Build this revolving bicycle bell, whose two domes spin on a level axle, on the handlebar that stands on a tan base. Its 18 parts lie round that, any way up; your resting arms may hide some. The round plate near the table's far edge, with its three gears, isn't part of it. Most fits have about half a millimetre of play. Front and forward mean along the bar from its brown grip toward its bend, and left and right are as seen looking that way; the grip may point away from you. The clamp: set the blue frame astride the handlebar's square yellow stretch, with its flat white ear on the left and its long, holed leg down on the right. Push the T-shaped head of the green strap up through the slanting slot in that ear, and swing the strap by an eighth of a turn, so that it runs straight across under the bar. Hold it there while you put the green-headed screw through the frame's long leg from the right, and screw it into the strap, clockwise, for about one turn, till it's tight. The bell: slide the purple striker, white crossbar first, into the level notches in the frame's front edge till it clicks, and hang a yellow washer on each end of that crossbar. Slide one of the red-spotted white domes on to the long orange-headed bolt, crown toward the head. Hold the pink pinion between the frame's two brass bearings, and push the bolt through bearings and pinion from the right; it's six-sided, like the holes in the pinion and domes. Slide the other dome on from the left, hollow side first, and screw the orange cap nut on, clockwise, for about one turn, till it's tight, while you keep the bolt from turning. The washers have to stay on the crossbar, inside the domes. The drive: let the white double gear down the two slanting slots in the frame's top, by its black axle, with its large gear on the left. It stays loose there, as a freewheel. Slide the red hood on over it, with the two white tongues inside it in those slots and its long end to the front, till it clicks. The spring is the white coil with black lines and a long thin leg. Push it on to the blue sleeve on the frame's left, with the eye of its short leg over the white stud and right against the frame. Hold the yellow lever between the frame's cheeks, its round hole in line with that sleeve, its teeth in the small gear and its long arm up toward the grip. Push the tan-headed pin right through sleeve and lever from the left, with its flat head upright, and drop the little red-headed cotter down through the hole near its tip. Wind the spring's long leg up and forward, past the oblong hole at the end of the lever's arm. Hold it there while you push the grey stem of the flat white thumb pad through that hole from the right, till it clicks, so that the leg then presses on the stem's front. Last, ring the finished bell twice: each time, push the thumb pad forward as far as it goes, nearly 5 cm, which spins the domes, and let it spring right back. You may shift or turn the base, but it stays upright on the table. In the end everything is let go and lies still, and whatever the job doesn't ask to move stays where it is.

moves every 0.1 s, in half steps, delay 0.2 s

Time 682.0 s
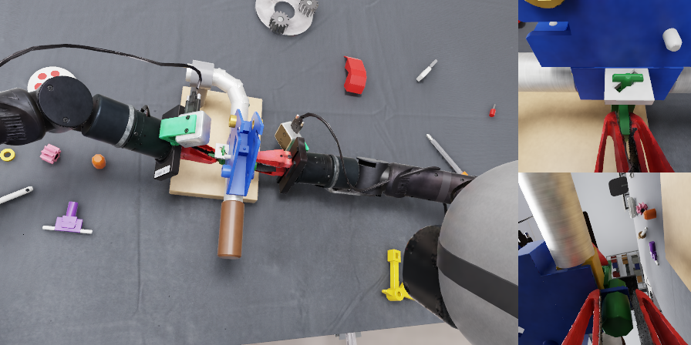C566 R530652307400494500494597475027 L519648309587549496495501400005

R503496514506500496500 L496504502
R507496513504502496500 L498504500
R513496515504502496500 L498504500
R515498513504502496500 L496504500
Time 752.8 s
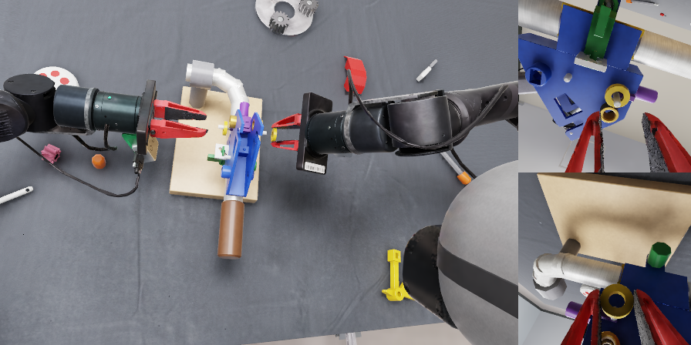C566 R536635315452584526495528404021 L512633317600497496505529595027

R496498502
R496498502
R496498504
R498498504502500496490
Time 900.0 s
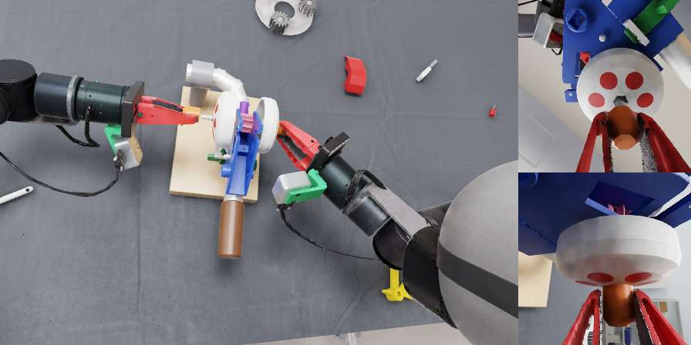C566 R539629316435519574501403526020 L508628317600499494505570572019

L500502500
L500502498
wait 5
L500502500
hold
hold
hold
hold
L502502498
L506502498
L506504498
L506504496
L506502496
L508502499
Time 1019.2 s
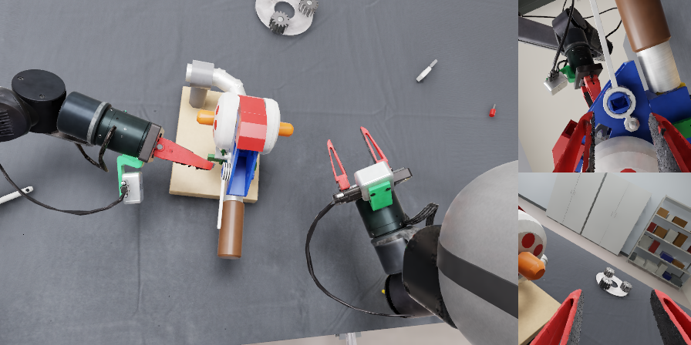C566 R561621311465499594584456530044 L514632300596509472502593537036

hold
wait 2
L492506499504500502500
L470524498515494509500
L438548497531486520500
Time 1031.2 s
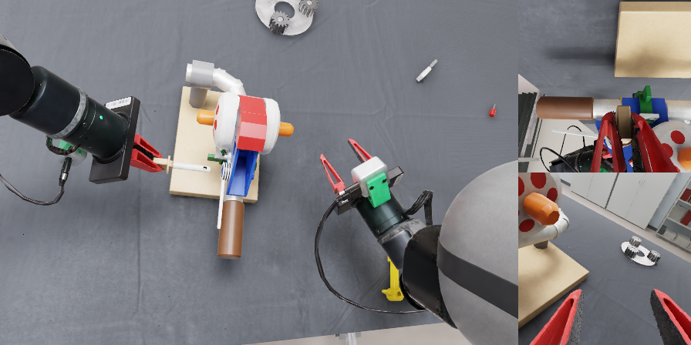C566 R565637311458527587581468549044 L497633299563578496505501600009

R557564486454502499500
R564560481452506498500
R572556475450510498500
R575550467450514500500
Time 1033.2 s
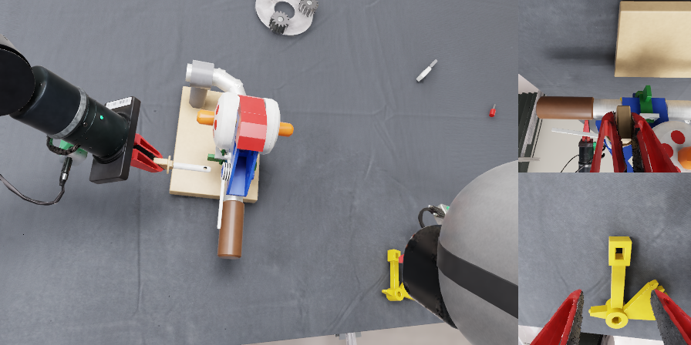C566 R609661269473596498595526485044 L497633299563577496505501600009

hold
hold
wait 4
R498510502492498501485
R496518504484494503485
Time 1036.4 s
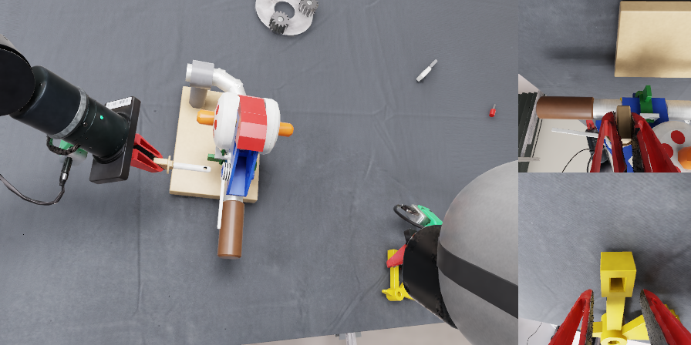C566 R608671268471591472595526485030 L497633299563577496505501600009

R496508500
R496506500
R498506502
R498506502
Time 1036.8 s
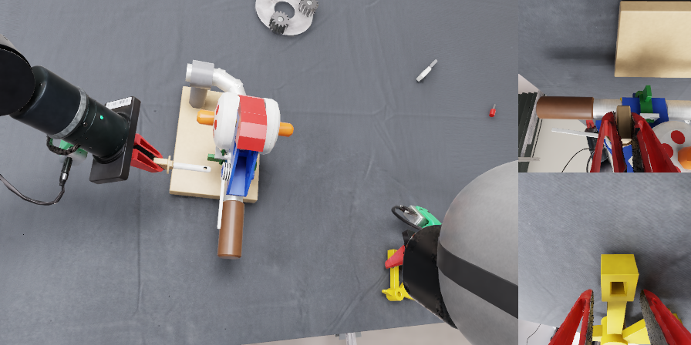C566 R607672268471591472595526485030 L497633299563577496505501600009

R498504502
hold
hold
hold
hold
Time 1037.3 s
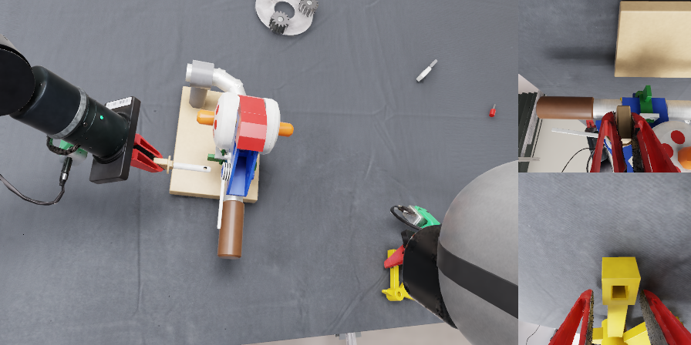C566 R607672268471592472595526485030 L497633299563577496505501600009

R500502500500500500469
R500500500500500500469
R498500500500500500484
R500500500500500500489
R500500500500500500489
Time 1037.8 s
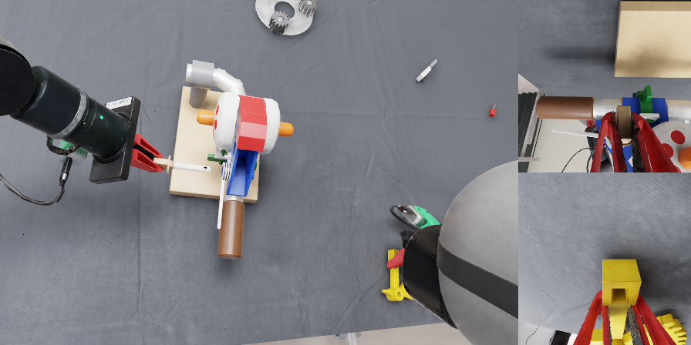C566 R607672268471592472595526485012 L497633299563577496505501600009

R500500500500500500489
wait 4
R500488500
R502476500
R502468500
R504470500
R506470500
R506468500
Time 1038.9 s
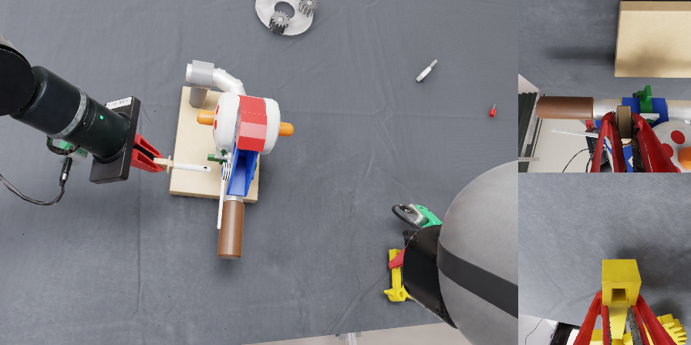C566 R606669268470591472595527487012 L497633299563577496505501600009

R504470500
R504482502
R504490500
R504494498
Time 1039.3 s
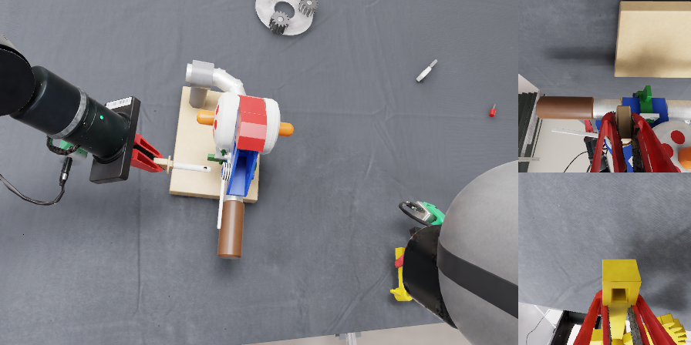C566 R607664268470592473595527487012 L497633299563577496505501600009

R504496498
R504496498
R504496498
R502496498
hold
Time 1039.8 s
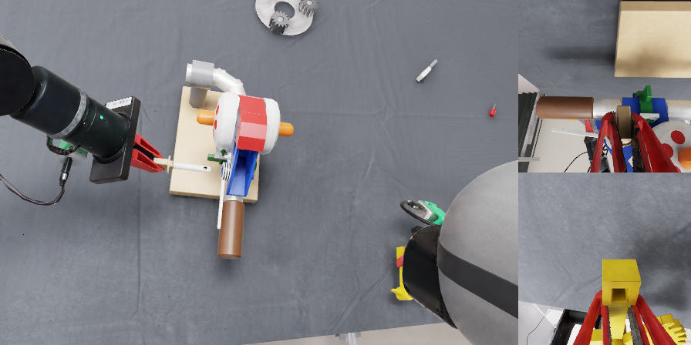C566 R607664268470592473595527486012 L497633299563577496505501600009

hold
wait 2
R496500500504496500490
R482498501512482505490
R460496501525464512490
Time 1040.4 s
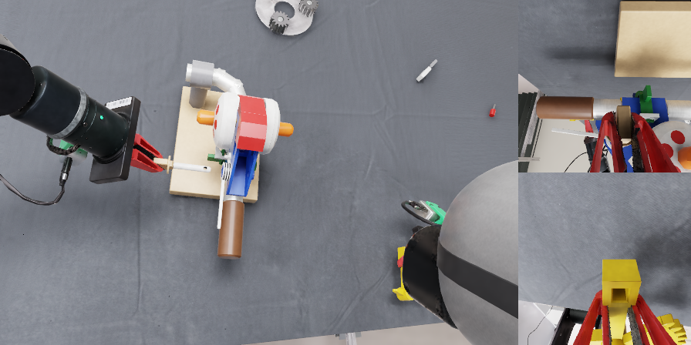C566 R607663268471592473595526487012 L497633299563577496505501600009

R436488501539446521490
R412478495546434527490
R400466493554430530490
R389452488558428534490
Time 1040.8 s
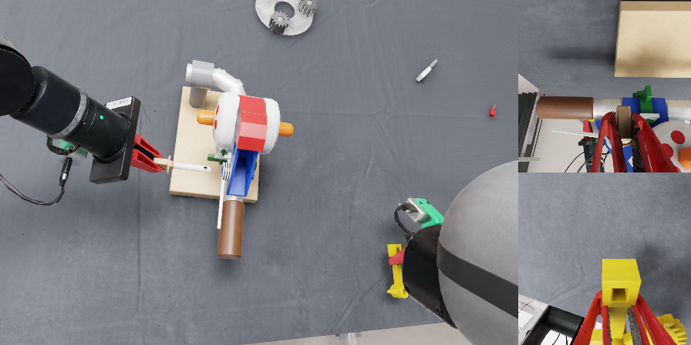C566 R598661270467594487590535526012 L497633299563577496505501600009

R385440483559430537490
R389428480557436536490
R399422476553446536490
R413426478548456532490
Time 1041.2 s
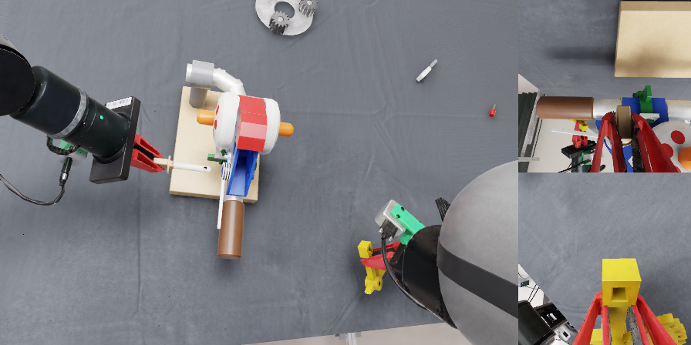C566 R578650269449586506557529577012 L497633299563577496505501600009

R436438477536468525490
R457458483521480518490
R479482490507490509490
R490494497
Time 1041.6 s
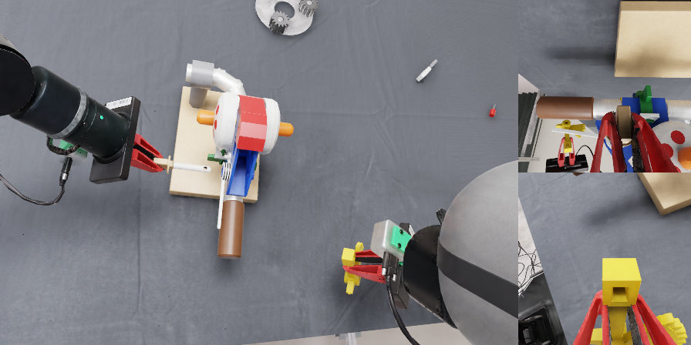C566 R566638266433573513534514593012 L497633299563577496505501600009

R492496497
R492498497
R492498497
R494498498
R496498498
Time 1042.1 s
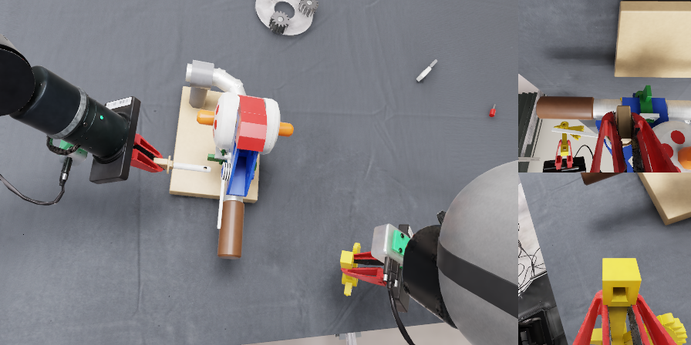C566 R565638265433573513533514594012 L497633299563577496505501600009

hold
hold
hold
hold
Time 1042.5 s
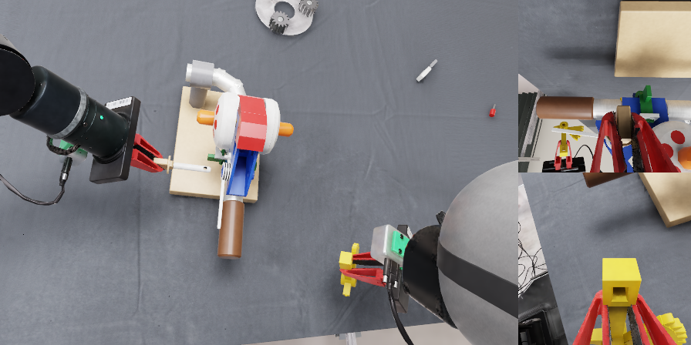C566 R565637265432572513532513594012 L497633299563577496505501600009

R488498505506496504490
R452488519519488513490
R409476531536478525490
R373462535552470534490
R356450527559466538490
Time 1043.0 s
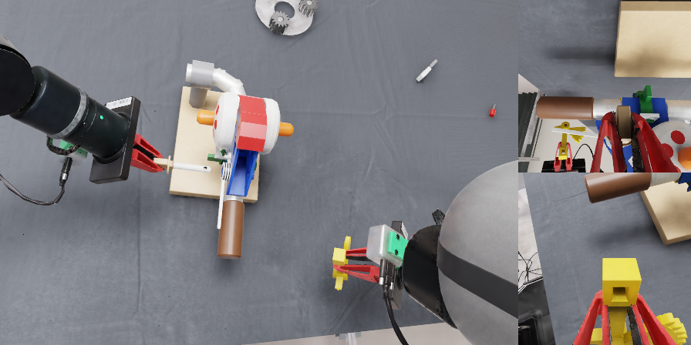C566 R557635269425564517523501597012 L497633299563577496505501600009

R353438513561468539490
R365436502558474534490
R390442492548478530490
R429460489529486518490
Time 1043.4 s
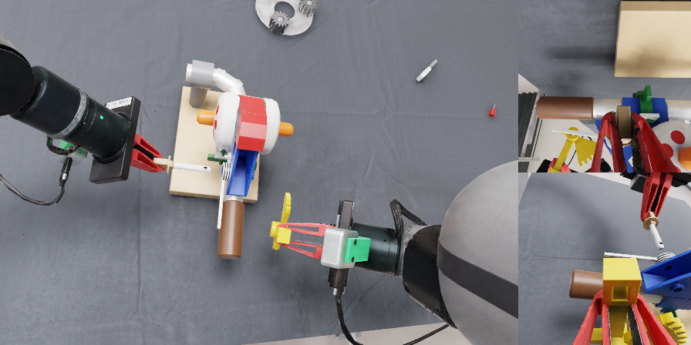C566 R530623275408534522507460591012 L497633299563577496505501600009

R468484494512496507490
R490496497
hold
hold
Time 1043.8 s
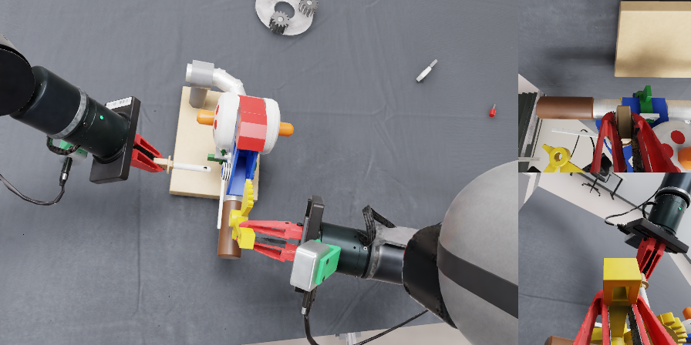C566 R521618273405523520505449586012 L497633299563577496505501600009

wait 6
R503504510
R505506516
R508508523498500498490
R509506519
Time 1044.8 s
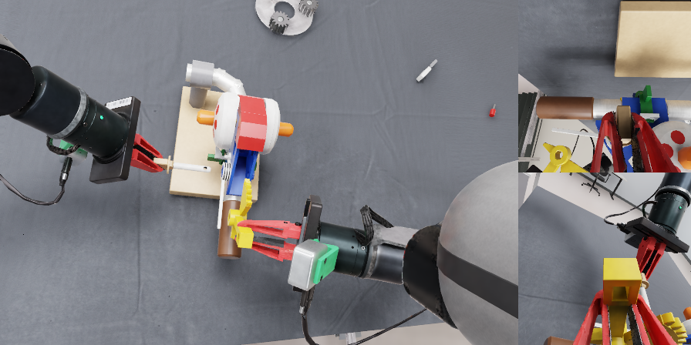C566 R521619274405523519505449586012 L497633299563577496505501600009

R507506519
R505508516
R507510519
R507508517
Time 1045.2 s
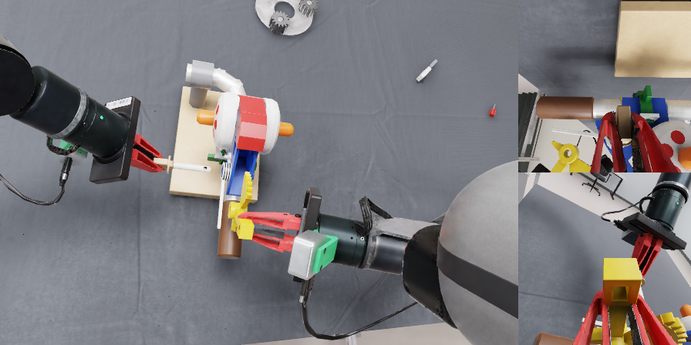C566 R521620277405523519505449586012 L497633299563577496505501600009

R507506515
R505506514
R505506514
R505506512
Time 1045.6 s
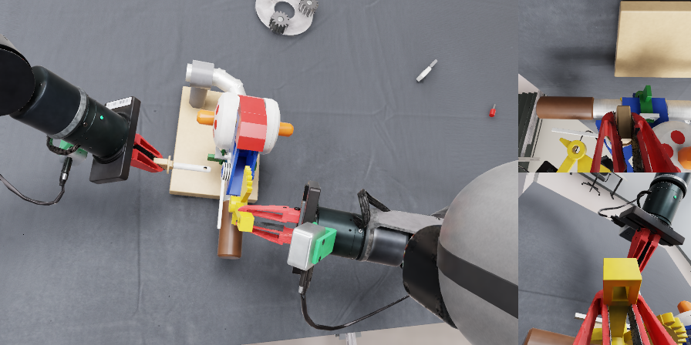C566 R521621280405523520505449586012 L497633299563577496505501600009

R505506510
R505506510
R505504508
R505504508
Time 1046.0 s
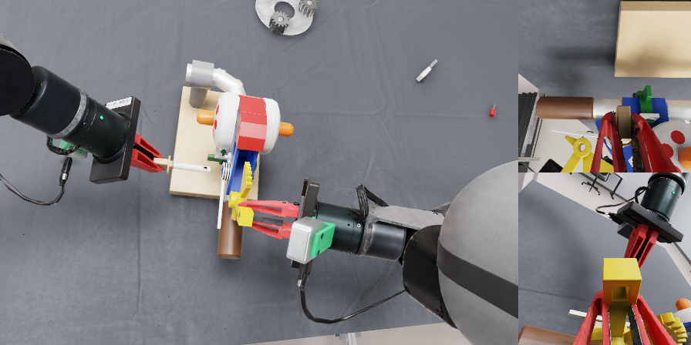C566 R522621281405523520505448586012 L497633299563577496505501600009

R505504508
R505504508
R505502508
R505502508
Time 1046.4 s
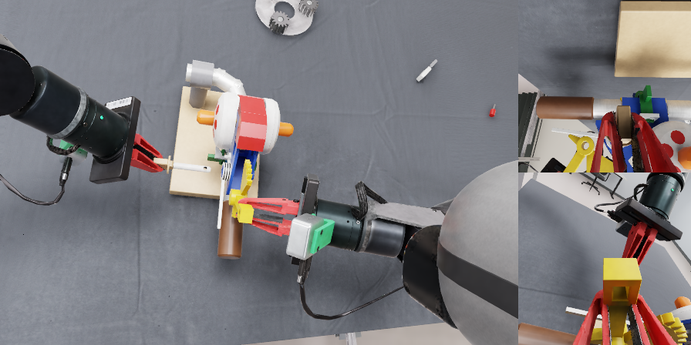C566 R522622282405523520505448586012 L497633299563577496505501600009

R503502510
R503504510
R505502508
R506502506
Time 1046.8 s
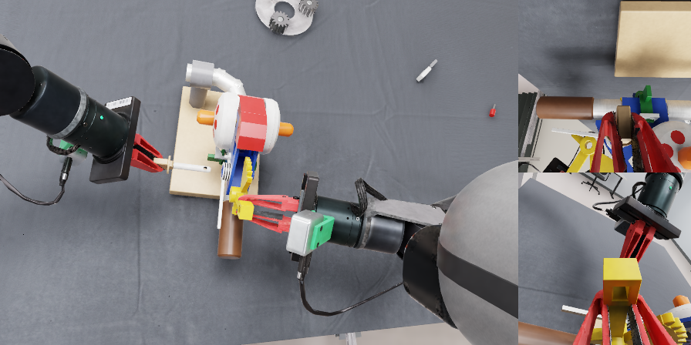C566 R522622283405523520505448585012 L497633299563577496505501600009

R505502508
R505504508
R505502508
R504502506
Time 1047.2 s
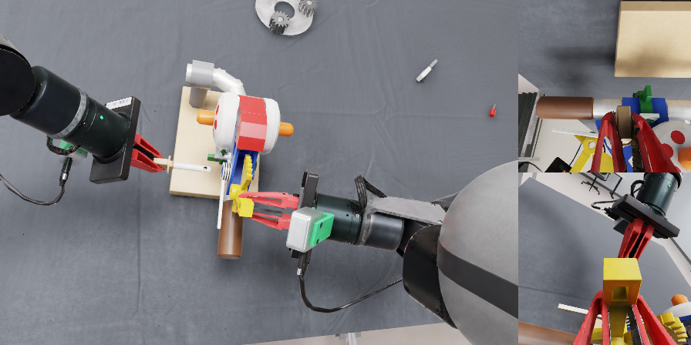C566 R522622284405523520505448586012 L497633299563577496505501600009

R504502504
R504502502
R504502500
R504502502
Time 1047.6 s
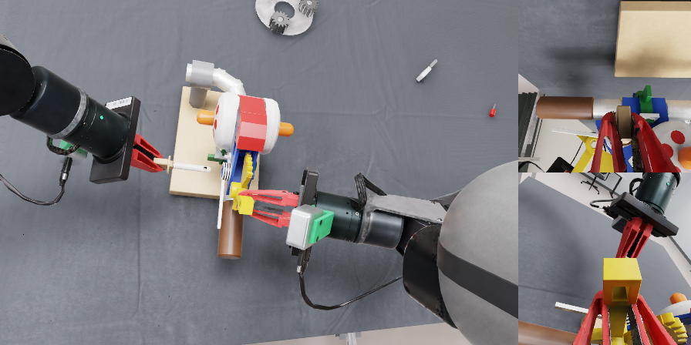C566 R522622285405524520505449586012 L497633299563577496505501600009

hold
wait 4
R500500504
R502500506
R501502508
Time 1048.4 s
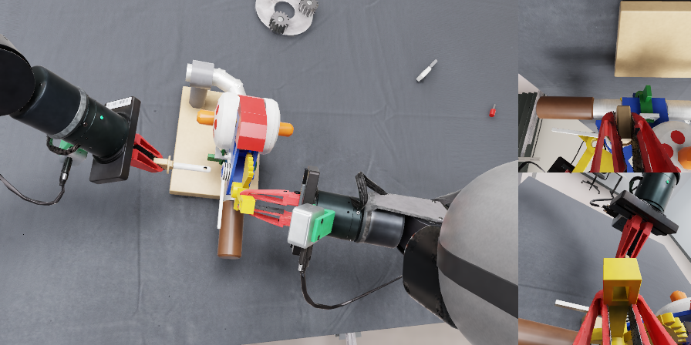C566 R522622285405524520505449586012 L497633299563577496505501600009

R501502508
R502502506
R502502506
R500502506
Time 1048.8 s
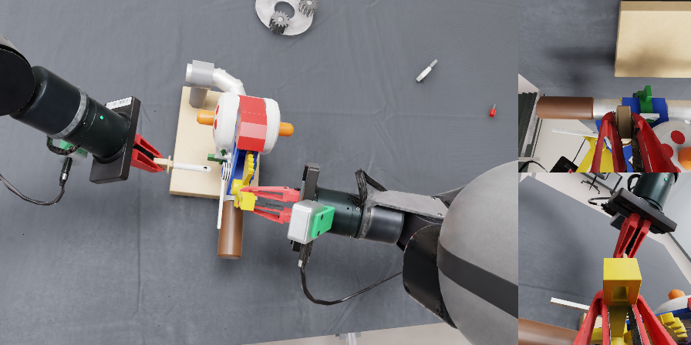C566 R523623286405524520505449586012 L497633299563577496505501600009

R499502508
R502502506
R502500504
R500500504
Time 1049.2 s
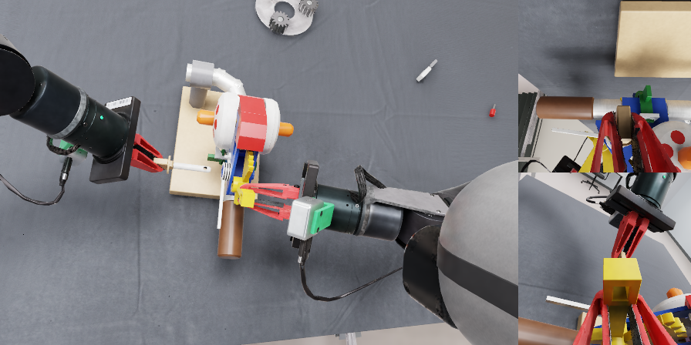C566 R523623288405524520505449586012 L497633299563577496505501600009

R500502506
R502502506
R502502506
R500500506
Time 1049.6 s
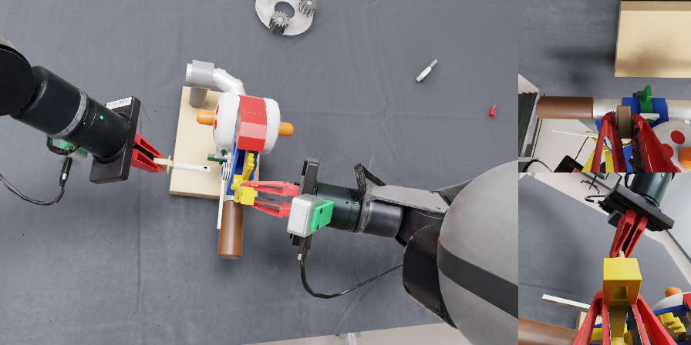C566 R523623288405524520505449586012 L497633299563577496505501600009

R500500506
hold
hold
hold
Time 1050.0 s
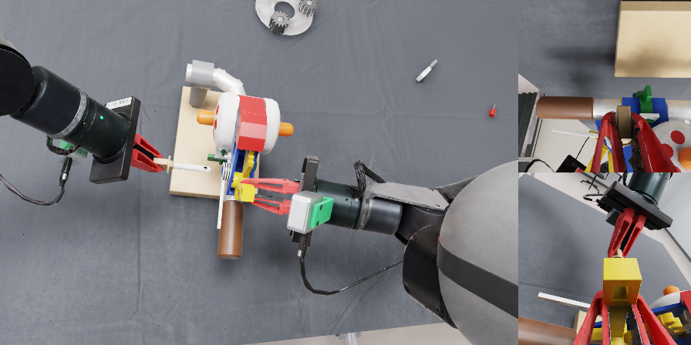C566 R523623289405524520505449586012 L497633299563577496505501600009

hold
R502502504 L502502500
R502502504 L506502500
R502502506 L508502501502502498492
R500502506 L508502499
R500502506 L506504498
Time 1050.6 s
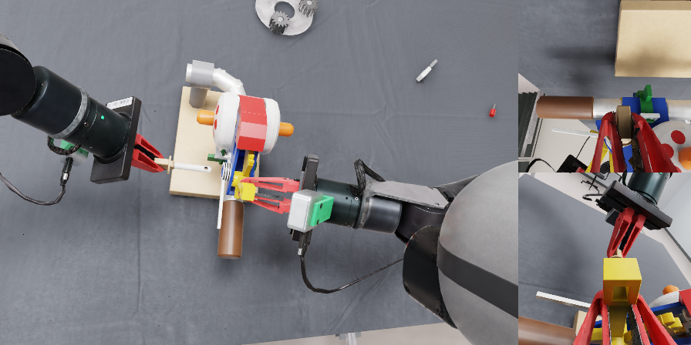C566 R523623290405524519505449586012 L498633299563577496505501600009

R500500504 L506504500
R500500502 L506504502
R502500504 L506502500
R502502504 L506502500
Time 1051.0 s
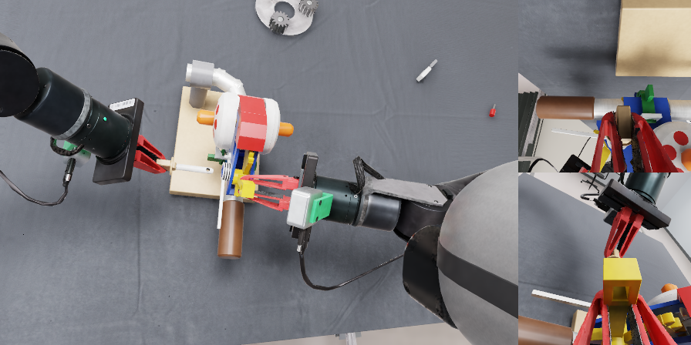C566 R523624291405524520505449586012 L499634299563577496506501600009

R502502506 L506502500
R501502508 L508502501
R501502508 L508502501
R501502508 L508502501
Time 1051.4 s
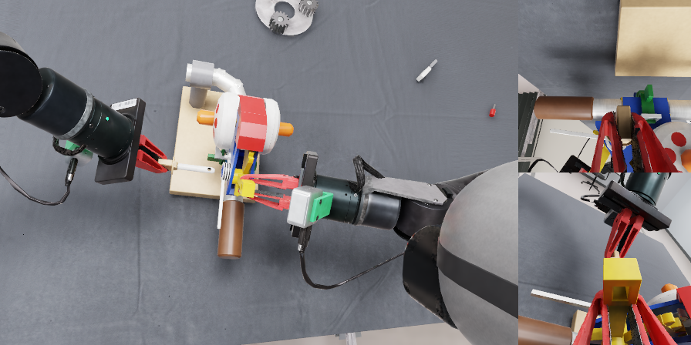C566 R523624291405524519505450586012 L499634299563577496506501600009

R501502508 L508502499
R502502506 L506502498
R502500504 L504502498
hold
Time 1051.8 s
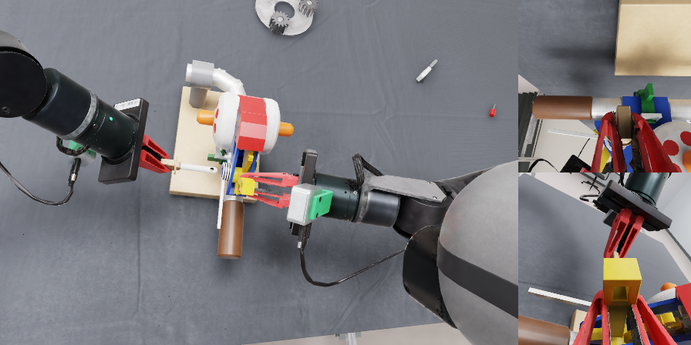C566 R523624292405524519505450586012 L500634299563577496506501600009

hold
hold
hold
hold
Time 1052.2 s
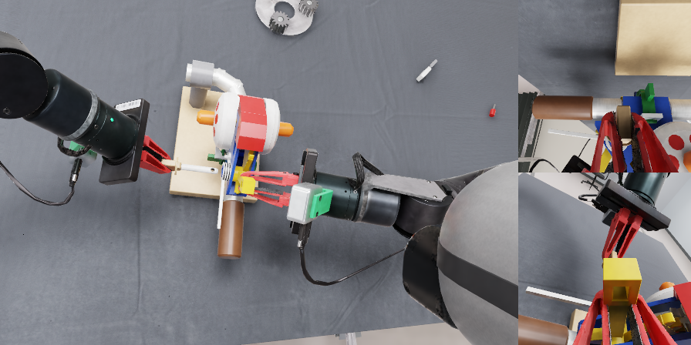C566 R523624292405524519505450586012 L500634299563577496506500600009

hold
hold
hold
hold
